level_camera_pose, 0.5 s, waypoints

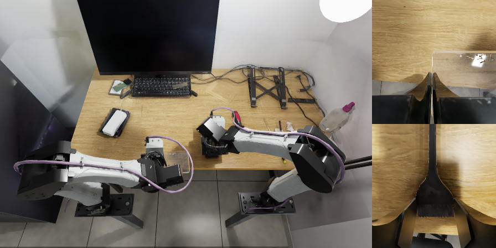R 125 806 369, -6 87 48, 100 4 5, 53. L -111 774 307, -9 56 82, 100 5 7, 2. Camera 828, 1 85 53, 100 -2 0
R531701342494587548600504505053 L472693327491556582600505507002

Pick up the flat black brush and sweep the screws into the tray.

R531702342494587548600504506012 L474695339496557582600502503000
